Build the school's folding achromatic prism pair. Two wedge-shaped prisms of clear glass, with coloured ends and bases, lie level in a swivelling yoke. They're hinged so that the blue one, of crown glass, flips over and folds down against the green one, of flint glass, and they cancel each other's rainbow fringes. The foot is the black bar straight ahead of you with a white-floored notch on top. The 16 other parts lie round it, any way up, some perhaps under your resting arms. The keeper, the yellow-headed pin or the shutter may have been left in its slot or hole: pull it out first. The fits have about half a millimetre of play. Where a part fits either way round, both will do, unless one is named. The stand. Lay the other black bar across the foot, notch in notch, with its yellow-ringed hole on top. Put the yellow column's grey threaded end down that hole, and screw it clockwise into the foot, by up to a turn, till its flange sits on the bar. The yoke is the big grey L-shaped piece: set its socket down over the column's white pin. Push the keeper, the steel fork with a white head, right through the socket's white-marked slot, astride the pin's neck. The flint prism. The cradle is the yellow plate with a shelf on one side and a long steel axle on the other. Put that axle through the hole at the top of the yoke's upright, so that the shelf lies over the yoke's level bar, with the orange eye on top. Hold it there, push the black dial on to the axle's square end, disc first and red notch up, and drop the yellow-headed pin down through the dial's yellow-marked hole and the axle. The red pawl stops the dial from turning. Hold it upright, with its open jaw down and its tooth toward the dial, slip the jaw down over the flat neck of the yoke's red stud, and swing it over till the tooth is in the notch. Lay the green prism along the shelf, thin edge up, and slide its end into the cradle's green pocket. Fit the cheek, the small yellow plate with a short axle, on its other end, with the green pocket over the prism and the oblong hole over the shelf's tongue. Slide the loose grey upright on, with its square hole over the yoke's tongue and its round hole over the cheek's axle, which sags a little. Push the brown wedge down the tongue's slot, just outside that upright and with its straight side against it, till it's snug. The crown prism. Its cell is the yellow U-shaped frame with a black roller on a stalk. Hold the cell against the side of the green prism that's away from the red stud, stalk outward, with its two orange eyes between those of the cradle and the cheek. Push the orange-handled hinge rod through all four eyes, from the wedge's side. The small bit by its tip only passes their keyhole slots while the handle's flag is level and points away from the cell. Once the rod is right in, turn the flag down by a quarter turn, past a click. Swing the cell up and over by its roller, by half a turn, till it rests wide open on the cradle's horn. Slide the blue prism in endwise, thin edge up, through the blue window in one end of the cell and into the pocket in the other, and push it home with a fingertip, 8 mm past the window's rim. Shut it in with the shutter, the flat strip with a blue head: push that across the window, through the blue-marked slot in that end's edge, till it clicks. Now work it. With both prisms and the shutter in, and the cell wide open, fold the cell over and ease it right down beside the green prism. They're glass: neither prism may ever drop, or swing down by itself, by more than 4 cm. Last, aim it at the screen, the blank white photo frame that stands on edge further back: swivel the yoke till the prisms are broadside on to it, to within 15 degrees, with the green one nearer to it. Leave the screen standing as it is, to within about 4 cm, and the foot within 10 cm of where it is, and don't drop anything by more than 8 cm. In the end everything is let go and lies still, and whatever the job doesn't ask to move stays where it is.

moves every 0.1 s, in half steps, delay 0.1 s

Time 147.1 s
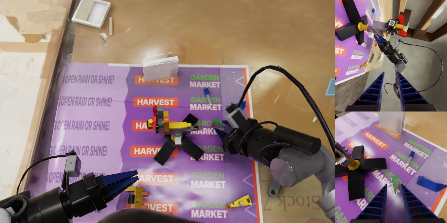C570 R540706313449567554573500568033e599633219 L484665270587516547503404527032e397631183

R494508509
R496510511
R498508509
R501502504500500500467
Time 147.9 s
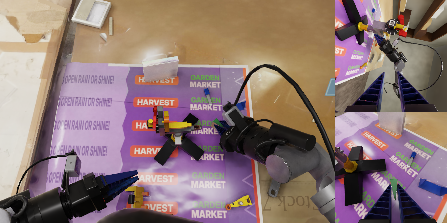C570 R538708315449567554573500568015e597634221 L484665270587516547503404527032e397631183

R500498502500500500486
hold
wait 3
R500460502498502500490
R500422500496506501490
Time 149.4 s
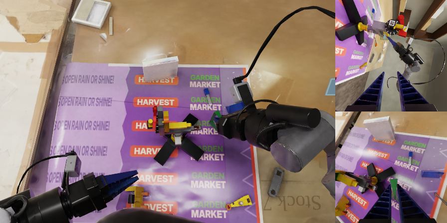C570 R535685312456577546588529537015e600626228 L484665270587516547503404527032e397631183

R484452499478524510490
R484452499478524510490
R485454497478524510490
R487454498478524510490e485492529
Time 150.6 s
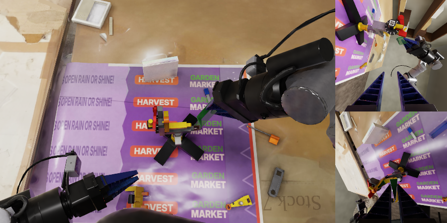C570 R526661309455586524578551463015e593619244 L484665270587516547503404527032e397631183

R487508494476524511490
R485510495476524511490
R487512494474526511490
R487510494474526511490
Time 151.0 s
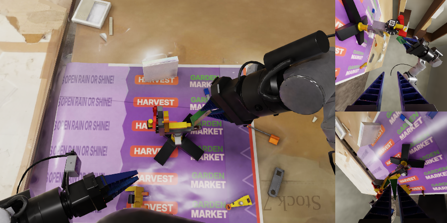C570 R523663308452586517564548440015e590620246 L484665270587516547503404527032e397631183

R487510494476524511490
R487512494476524511490
R488512492474526511490
R486512492474526511490
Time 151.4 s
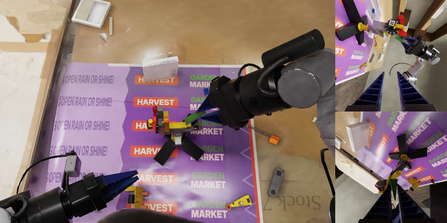C570 R520665307448585510548539421015e588622247 L484665270587516547503404527032e397631183

R487512494476526511490
R487512494476526513490
R487510494474524513490
R487512494474524511490
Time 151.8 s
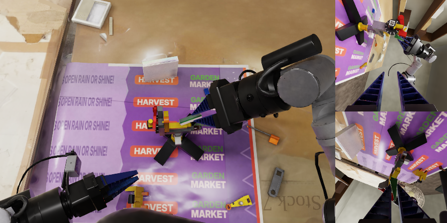C570 R517667305442581505528526408015e587625246 L484665270587516547503404527032e397631183

R487510494476526511490
R486510492476526511490
R489514496483516507490
R492516500493506505490
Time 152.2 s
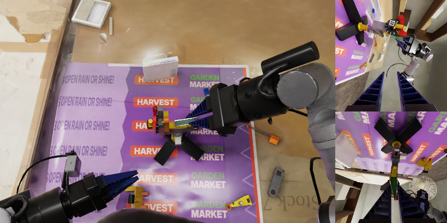C570 R515669304437577502510510401015e586628245 L484665270587516547503404527032e397631183

R496516501
R496516499496502501490
R496516499496504501490
R496516499
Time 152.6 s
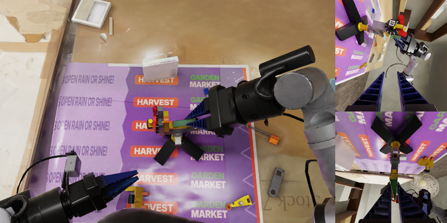C570 R514672304435576501507508401015e585629245 L484665270587516547503404527032e397631183

R498514498
R498508500
R500504500
hold
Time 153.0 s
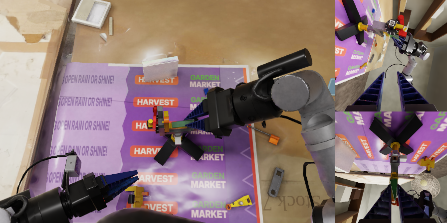C570 R513674304435576501507507400015e584630244 L484665270587516547503404527032e397631183

hold
R496506499494500501490
R491510498490500502490
R494508499492500501490
R492504500
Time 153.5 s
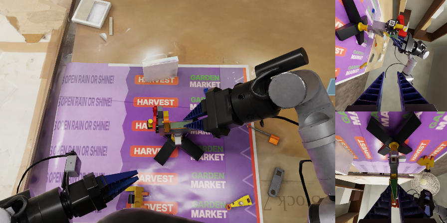C570 R512675304434576498506503400015e583630245 L484665270587516547503404527032e397631183

R487500498
R489500498
R492500500
R492500500
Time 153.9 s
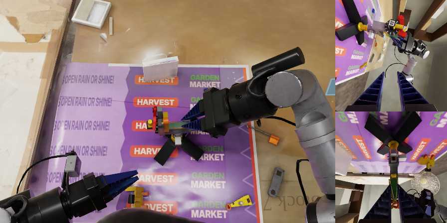C570 R511676304434575498506502400015e582631246 L484665270587516547503404527032e397631183

R493500497
hold
hold
hold
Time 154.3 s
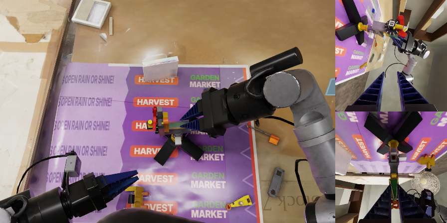C570 R510676304434575498506502400015e582631246 L484665270587516547503404527032e397631183

R498500498
R496500499
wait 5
R498500498500498500520
R498500498500498500520
R500500500500500500515
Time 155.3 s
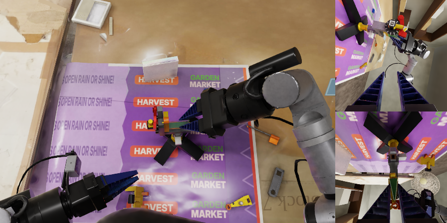C570 R509676304434575497507502400026e581631246 L484665270587516547503404527032e397631183

R505500503
R505500503
R505500503
R505500503
R505500503
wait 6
R524478499
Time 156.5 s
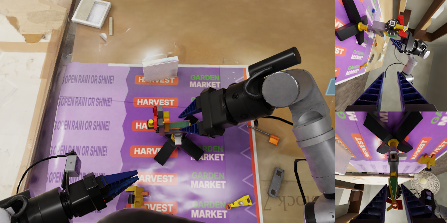C570 R509676304434575497507502400034e582630246 L484665270587516547503404527032e397631183

R549456499502498498500
R556468485513488493540
R555492467520480488540
R535504469513486491540
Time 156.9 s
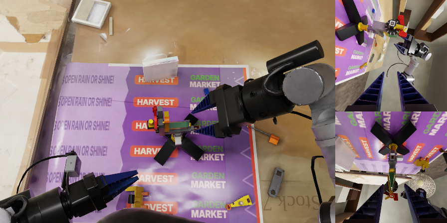C570 R519670302438578498512508401058e587627244 L484665270587516547503404527032e397631183

R535506471514486489528
R548510462520478486516
R533506471513486491505
R531506472513486491500
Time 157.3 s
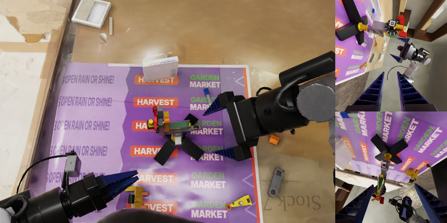C570 R528671296444583501525517405095e594626238 L484665270587516547503404527032e397631183

R546510463522480486500
R534508473514486489500
R531506472513486491500
R548508462520478488500
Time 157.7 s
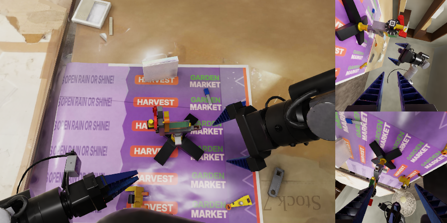C570 R536673290451587504537525411095e599625231 L484665270587516547503404527032e397631183

R534508473513486491500
R529506472513486491500
R546508463522480486500
R533508471514488489500
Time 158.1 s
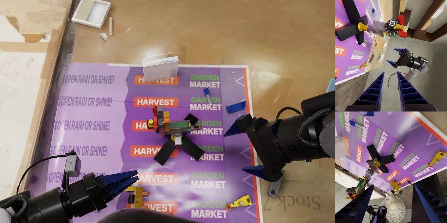C570 R545674284457590510550532420095e604622223 L484665270587516547503404527032e397631183

R529506472513486491500
R546508465520478488500
R533508471513486491500
R531508470512486490500
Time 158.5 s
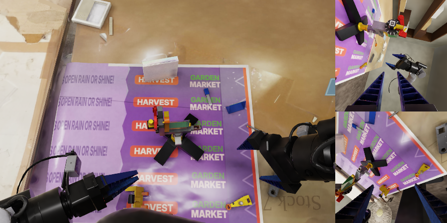C570 R553675278463592516562537431095e609618212 L484665270587516547503404527032e397631183

R546508465522480486500
R531506472513488491500
R521510472513486491500
R527514468522478486500
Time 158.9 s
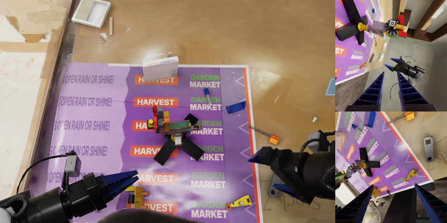C570 R561677273469592523572539443095e612614201 L484665270587516547503404527032e397631183

R517526460521478484500
R499532464522476486500
R489534463522474486500
R485536466522476486500
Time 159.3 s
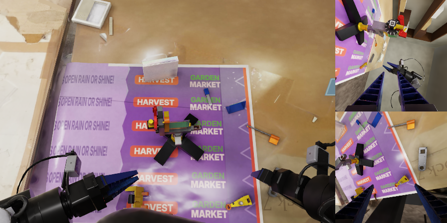C570 R564682267475591534585537463095e612611188 L484665270587516547503404527032e397631183

R481536467522476486500
R481536465520476486500
R479538463520478488500
R479538463522478488500
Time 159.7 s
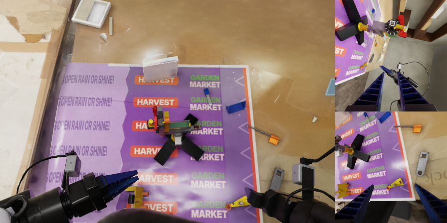C570 R562689262480586546594530486095e608612176 L484665270587516547503404527032e397631183

R478538461520476486500
R479538463520476486500
R479538465520478488500
R483540463520480488500
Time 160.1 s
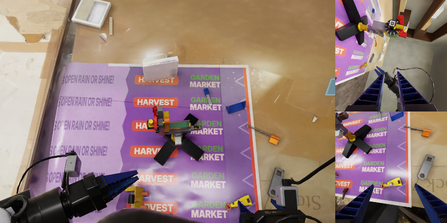C570 R559696256480579557598519508095e600614163 L484665270587516547503404527032e397631183

R485538464520480486500
R487536466516482489500
R489526476511488494500
R491524487505492495500
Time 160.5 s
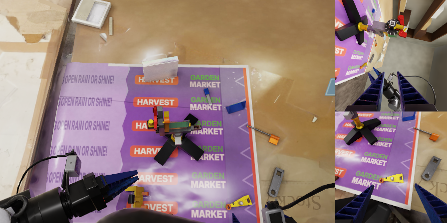C570 R557703251479572566597507524095e593614154 L484665270587516547503404527032e397631183

R491522498506494497500
R493518503506496497500
R492516501504496497500
R490512502
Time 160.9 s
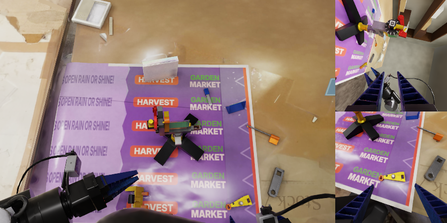C570 R556707250478570568596502528095e590617153 L484665270587516547503404527032e397631183

R492514501504496499500
R493514503504496497500
R494512501502498498500
R496504501
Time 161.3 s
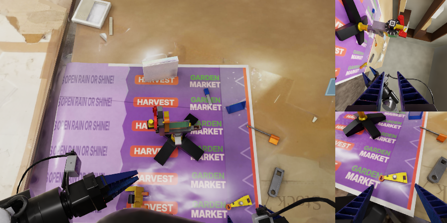C570 R555710251478569569595500531095e589619153 L484665270587516547503404527032e397631183

hold
hold
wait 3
R495510507500500502500
R492516514
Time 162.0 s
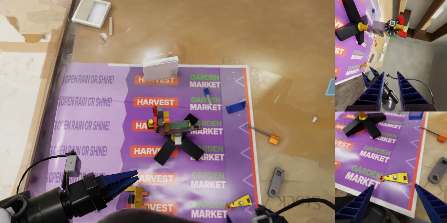C570 R555710251478569569595500531095e589620154 L484665270587516547503404527032e397631183

R495516515503500504500
R496514511
R498512509
R496510509
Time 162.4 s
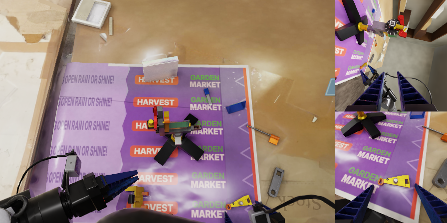C570 R554713254476568570595501531095e589623156 L484665270587516547503404527032e397631183

R496510509
R497508505
R499506504
R499506504
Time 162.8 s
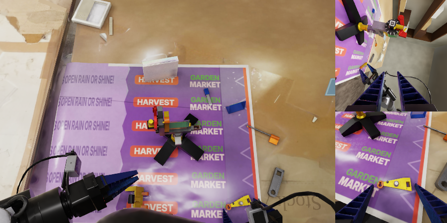C570 R553715255476568570595501531095e588625157 L484665270587516547503404527032e397631183

R498502502500500500460
R498502500498500500460
R498502500498500500460
R500500498500500500460
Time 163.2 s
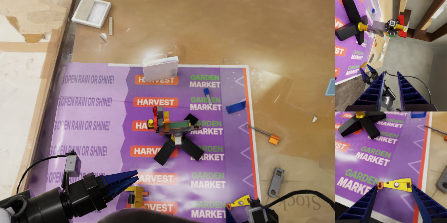C570 R553715256476568570595501531076e588626157 L484665270587516547503404527032e397631183

R500500498500500500460
R500500498500500500460
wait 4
R501460506498500502490
R501420514497502505490
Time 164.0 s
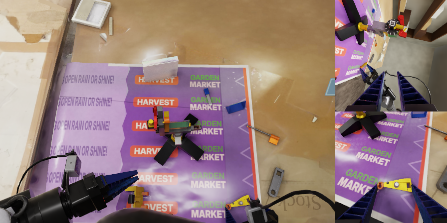C570 R553714255476568569595502531076e590625159 L484665270587516547503404527032e397631183

R502406553497502515490
R500414577493502526490
R506414597492500524490
R506416595492500524490
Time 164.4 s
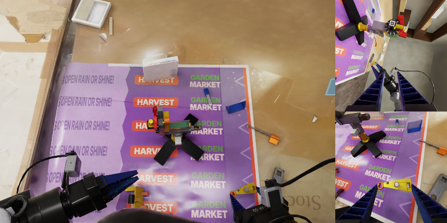C570 R553697266468569565594517528076e602616169 L484665270587516547503404527032e397631183

R506416595493500526490
R509420592491502526490
R511420591490502524490
R511420591492502524490
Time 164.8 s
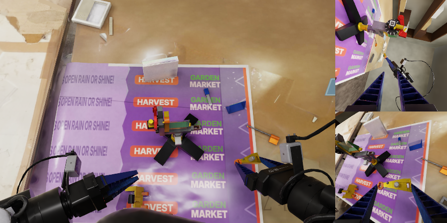C570 R553681284454566560589539525076e614604191 L484665270587516547503404527032e397631183

R510418596491504526490
R509416598491504526490e494544556
R507414599493504528490
R506416595491504530490
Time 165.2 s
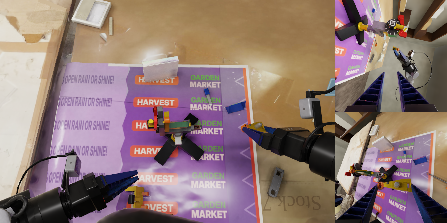C570 R554665302443561555580557519076e614605204 L484665270587516547503404527032e397631183

R493442571494506532490
R478466547495508536490
R464504513495508538490
R458520496499510537490
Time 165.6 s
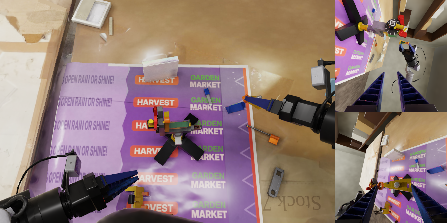C570 R551655314432547555563576513076e610615213 L484665270587516547503404527032e397631183

R454534482497510539490
R452530485499510539490
R454532484497512539490
R454532484497512539490
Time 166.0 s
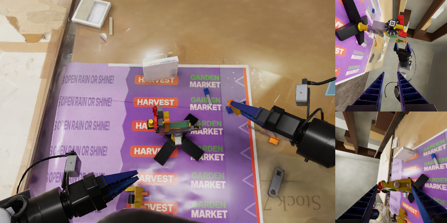C570 R541662311425527560540591509076e604630207 L484665270587516547503404527032e397631183

R455532486499510539490
R455530486499510539490
R459528485497510535490
R467524488497508529490
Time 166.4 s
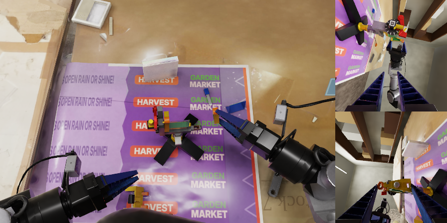C570 R531668308425507566514599506076e591644202 L484665270587516547503404527032e397631183

R474518491499506525490e441540489
R487510496499504515490e464524493
R489504498
R486498501
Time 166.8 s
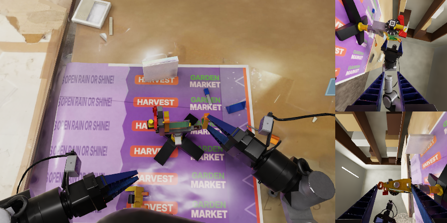C570 R526672307427497568501600505076e582651199 L484665270587516547503404527032e397631183

R479498498501500504490
R481500497
R483500497
R485500497
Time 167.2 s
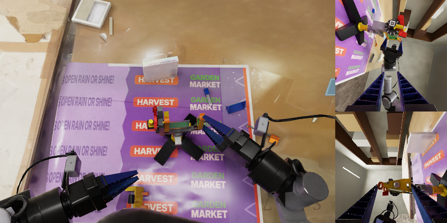C570 R523672306427496569499600505076e580652199 L484665270587516547503404527032e397631183

R483498497
R485500499500500502490
R492498500
hold
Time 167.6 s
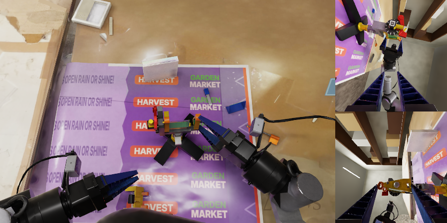C570 R520672306428495569499600505076e579653198 L484665270587516547503404527032e397631183

hold
hold
R493498497
R487498496500504500490
R483498497
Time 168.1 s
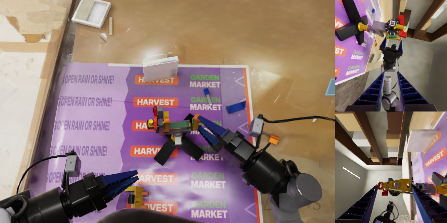C570 R520672306428496569499600505076e578653198 L484665270587516547503404527032e397631183

R483498495
R485498499
R485498497
R489498498
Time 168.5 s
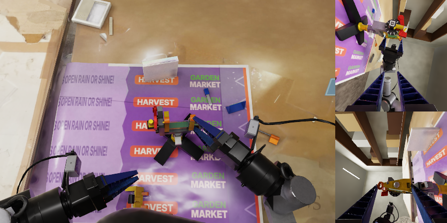C570 R517672306429496570499600505076e577654196 L484665270587516547503404527032e397631183

R492500500
R494500499
hold
hold
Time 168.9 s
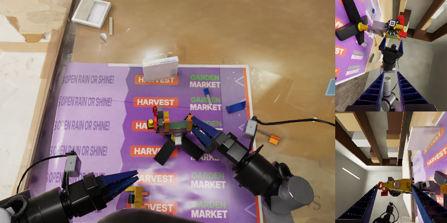C570 R516672305429495570499600505076e577654196 L484665270587516547503404527032e397631183

hold
R498498498500500500514
R498498498500498500510
R498500500500498500508
hold
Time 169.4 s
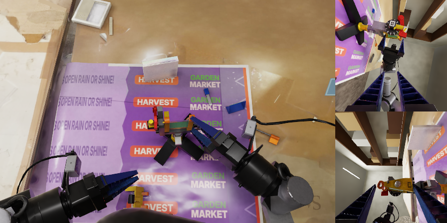C570 R515671305429495570499600505085e577654196 L484665270587516547503404527032e397631183

hold
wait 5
R525502481
R548504464498500498500
R542504474
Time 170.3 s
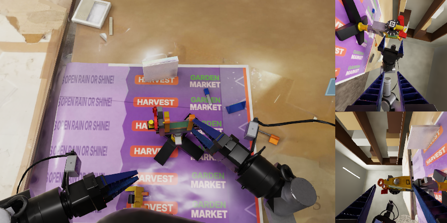C570 R518672303428496569499600505085e578653195 L484665270587516547503404527032e397631183

R541508502497500493500
R552518519491498485500
R564522528490498481500
R538512517496498489500
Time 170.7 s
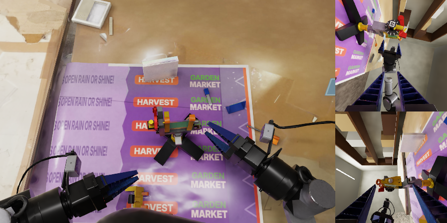C570 R528676303428505569506600499085e585649195 L484665270587516547503404527032e397631183

R538512515493498487500
R553520520488498480500
R560518527490498478500
R554514516489502474500
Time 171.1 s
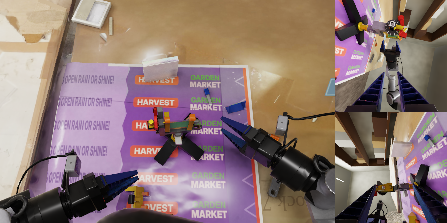C570 R539680307428519567519598492085e593643200 L484665270587516547503404527032e397631183

R556510506488504468500e545452500
R551500499490504467461e548444495
R550494497490506467461
R547496491487506466475
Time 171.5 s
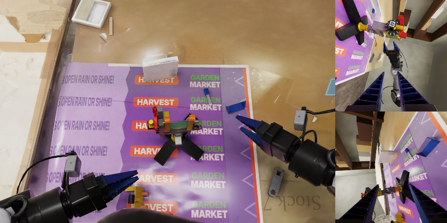C570 R552683308438541567540590481062e602632201 L484665270587516547503404527032e397631183

R543496492489504465494
R541496492489504465500
R543496492488504468500
R543496492490504467500e517440515
